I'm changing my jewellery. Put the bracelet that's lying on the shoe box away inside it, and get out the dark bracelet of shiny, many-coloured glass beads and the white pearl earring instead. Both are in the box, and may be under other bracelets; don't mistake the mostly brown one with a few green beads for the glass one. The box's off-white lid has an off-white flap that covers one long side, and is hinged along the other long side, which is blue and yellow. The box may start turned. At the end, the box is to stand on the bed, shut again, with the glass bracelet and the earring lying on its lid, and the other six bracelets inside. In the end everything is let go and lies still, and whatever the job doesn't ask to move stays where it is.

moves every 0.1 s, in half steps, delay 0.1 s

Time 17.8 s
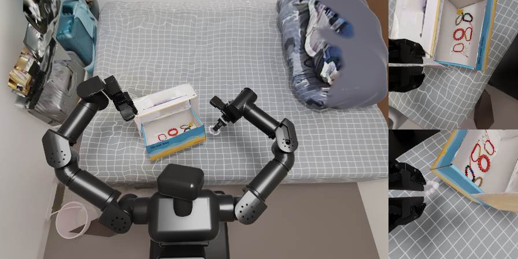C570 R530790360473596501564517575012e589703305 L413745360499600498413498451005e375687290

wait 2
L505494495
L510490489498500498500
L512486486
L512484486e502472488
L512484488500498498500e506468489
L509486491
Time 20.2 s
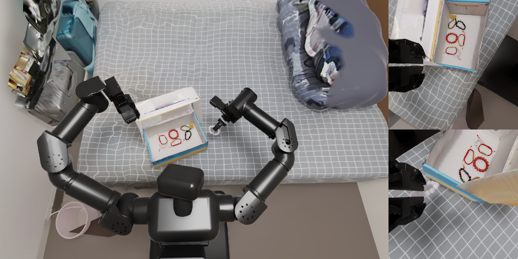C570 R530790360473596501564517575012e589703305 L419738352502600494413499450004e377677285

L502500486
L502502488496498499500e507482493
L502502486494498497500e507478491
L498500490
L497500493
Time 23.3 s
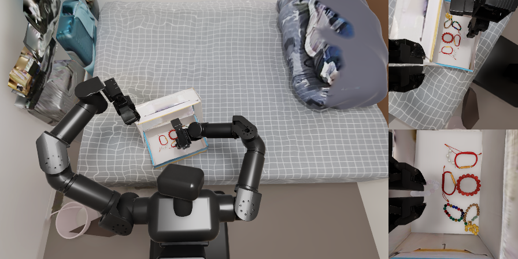C570 R479814338495599514592499539012e558717319 L420738349504600491414499449004e377674283

R507572507
R517572511
R513556506e499544492
R512540504e503538492
R506524503
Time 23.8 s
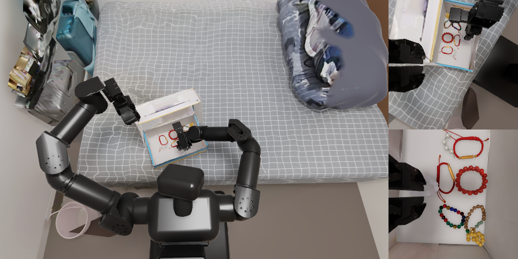C570 R480829340495599514592499540012e556726318 L420738349504599491414499449004e377674283

R503516505
R502510502500502500514
R502506498500500500511
R502504498500500500509
hold
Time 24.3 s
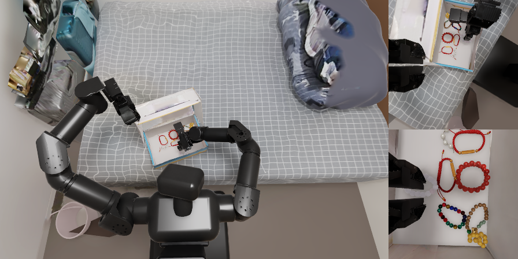C570 R481832341495599513592500539020e556728318 L420738349504599491414499449004e377674283

hold
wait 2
R500460498506510501500
R501420496512522504500
R496422524515526506500e542496492
R495450544513522506500e521506493
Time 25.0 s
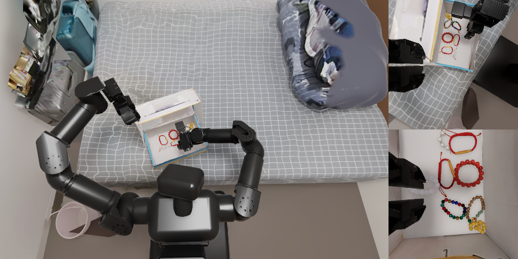C570 R482824341496598519596499529022e561727317 L420738349504599491414499449004e377674283

R498474538510516503500
R501488535508512501496
R501496533506510501500
R501498533504508501500
R498498526504506503500
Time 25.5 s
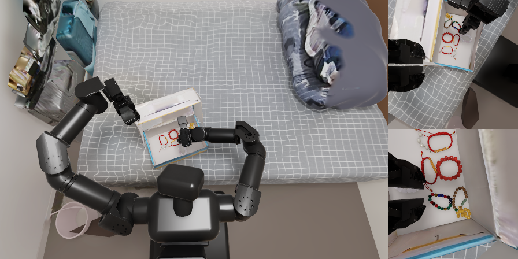C570 R482819351497596527599499516019e563728316 L420738349504599491414499449004e377674283

R497498522504506503500
R500498516
R500498514502504500500
R496498514
R496498514504502501500
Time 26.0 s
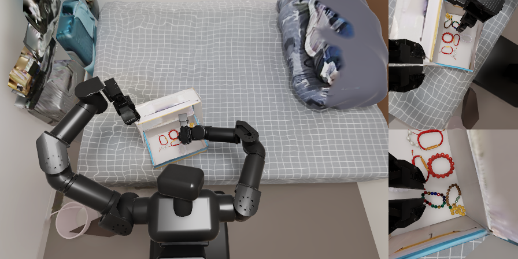C570 R483819355497596529599500512018e562728316 L420738349504599491414498449004e377674283

R498498514504504501500
R497498508
R497498504
R498498502
hold
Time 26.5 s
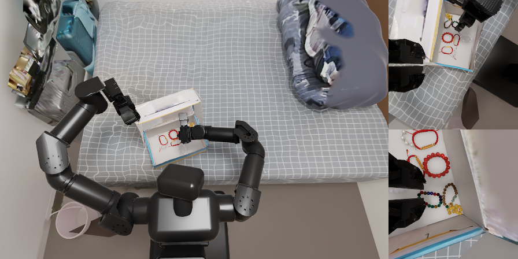C570 R482819357497595531599500510018e561729316 L420738349504599491414498449004e377674283

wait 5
R498528510
R497556520
R501564518
R504548513
R502534510
R501526506e493522495
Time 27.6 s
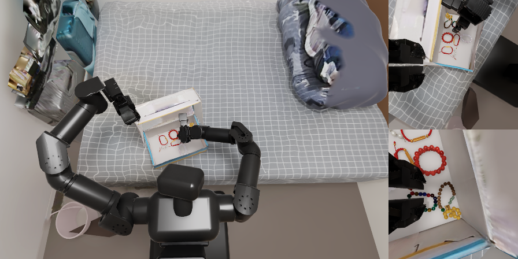C570 R481829361497595531599500510018e557733316 L420738349504599491414498449004e377674283

R501520504e497522493
R500510502500500500482
R500502502500500500482
R498500500500500500488
R500500500500500502492
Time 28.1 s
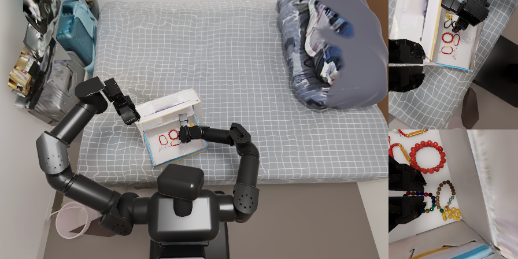C570 R482832362497595531599499510009e556735316 L420738349504599491414498449004e377674283

R500500500500500502492
R500500500500500500492
R501464494
R502426488
R499402494
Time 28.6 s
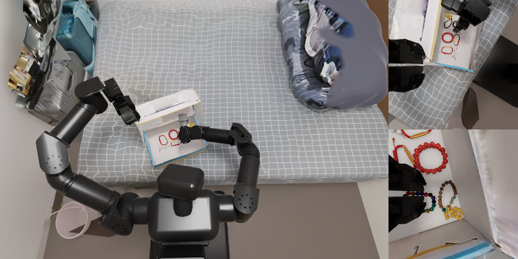C570 R482828360498595530599499510009e557734316 L420738349504599491414498449004e377674283

R497402493
R497440495e518486499
R498476502e509502497
hold
hold
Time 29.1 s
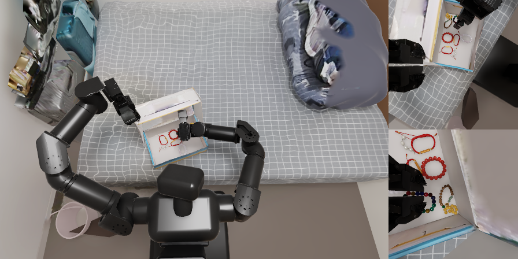C570 R482814359497595531599500510009e563729316 L420738349504599491414498449004e377674283

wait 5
R514468474500498500492
R528434450500496500492
R533414442500494502492
R531412442500492502492
R553424458500492502492
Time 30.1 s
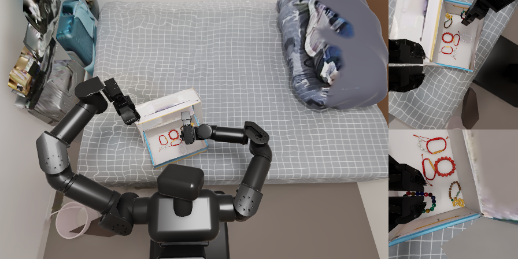C570 R488802349497595530599499513009e572725313 L420738349504599491414498449004e377674283

R571434470500492502492e576442467
R578458494e568446464
R569478509502494498492
R569492513
R568498518500496500492
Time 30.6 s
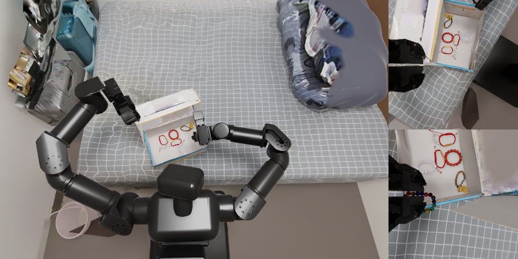C570 R506791345495596529598500518009e589715305 L420738349504599491414498449004e377674283

R569506523
R567510522498498500492
R557528525498496500492
R548542530
R545552525498498500492
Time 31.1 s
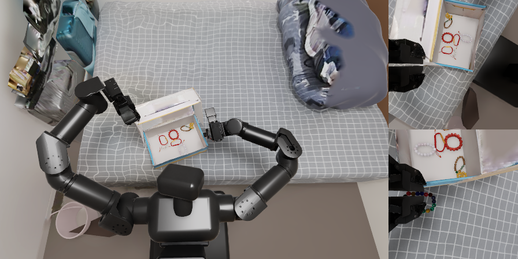C570 R521794351494596529597500522009e597714298 L420738349504599491414498449004e377674283

R533560523496496499492
R525566524
R517568521498498500492
R515570521498496500492
R513572520
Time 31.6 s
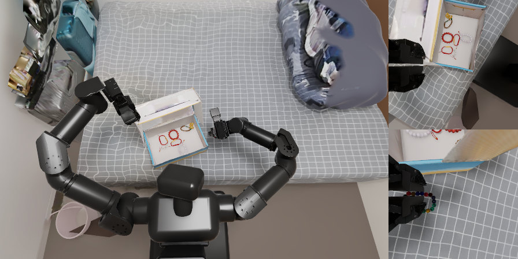C570 R528809358493596528597500525009e596718298 L420738349504599491414498449004e377674283

R513570518496498499492
R508572511e483542507
R503576505e483546504
R498576498
R498556500
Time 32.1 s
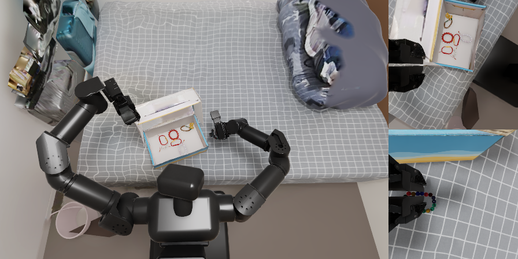C570 R531827362493596527596500527009e592726301 L420738349504599491414498449004e377674283

R500542498
R496528499
R496522497
R496512499500498500514
R498506500500498500510
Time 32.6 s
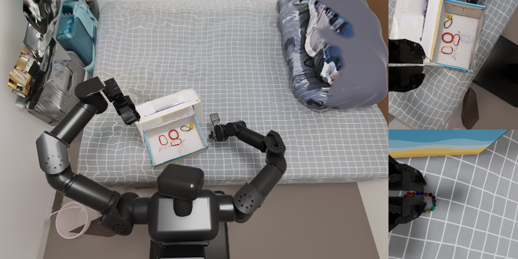C570 R531835362493596527596500527009e590730301 L420738349504599491414498449004e377674283

R498504498500500500508
R498502498
R498502498
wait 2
R500458488500502502500
R501412478499506504500
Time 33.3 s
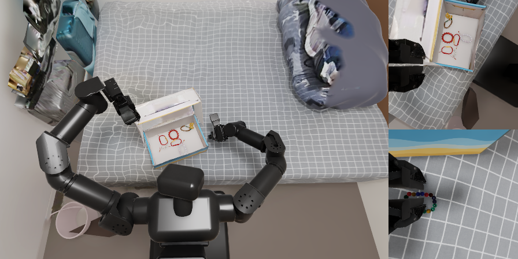C570 R531834361493596526596500527018e591730301 L420738349504599491414498449004e377674283

R498384484501508504500
R490382484503508505500e535476471
R481386479503506505500e528482474
R474390474501506504500
R452404470501506504500
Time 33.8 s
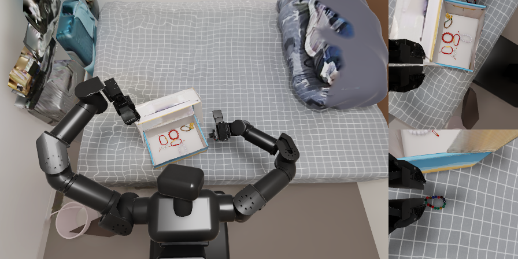C570 R529808354492596526598503519018e598723295 L420738349504599491414498449004e377674283

R436414472503508505500
R425450472503506505500
R424478478503504505500
R427494475500504502500
R456498483
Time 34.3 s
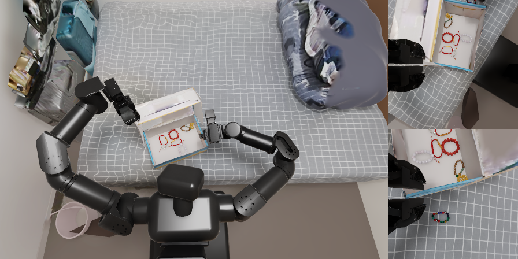C570 R514795348491596527599506512018e596722298 L420738349504599491414498449004e377674283

R454500485500502502500
R444502483500506502500
R425504474499504504500
R456502483
R456502483e470492524
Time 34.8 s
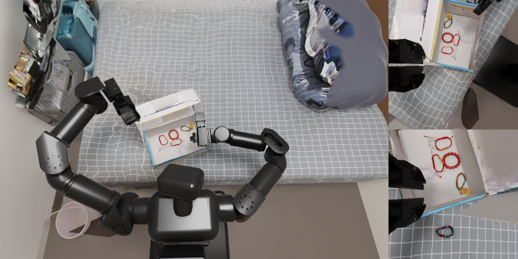C570 R500795343490596527599508508018e588725304 L420738349504599491414498449004e377674283

R442502483500504500500e457492532
R427502477502504502500
R458502485
R458506485500502502500
R444508485500504502500e447490528
